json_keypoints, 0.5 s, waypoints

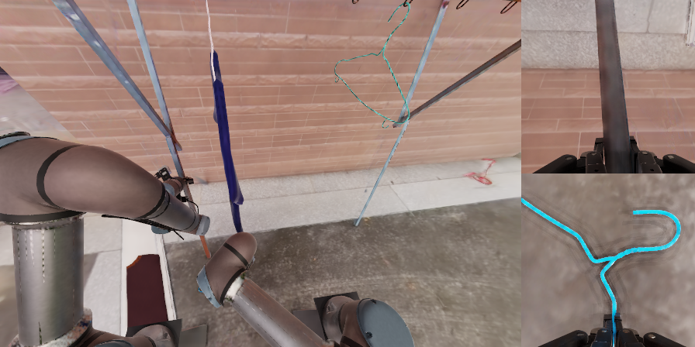R 262 172 40, 0 0 -100, -92 -40 0, 4. L 663 312 620, 76 6 -65, -5 100 3, 28. Camera 67 6 1356, 63 -12 -77, -12 -99 5
{"right": {"points": [261.8, 172.5, 160.0, 272.8, 177.0, 40.0, 251.0, 167.5, 40.0]}, "left": {"points": [572.1, 305.1, 697.7, 661.6, 335.9, 620.2, 664.2, 288.1, 619.0]}}

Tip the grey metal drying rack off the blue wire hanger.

{"right": {"points": [262.5, 173.4, 158.9, 271.8, 177.2, 38.9, 253.2, 169.1, 38.9]}, "left": {"points": [572.6, 305.7, 699.4, 665.0, 320.8, 623.6, 665.9, 300.8, 623.4]}}
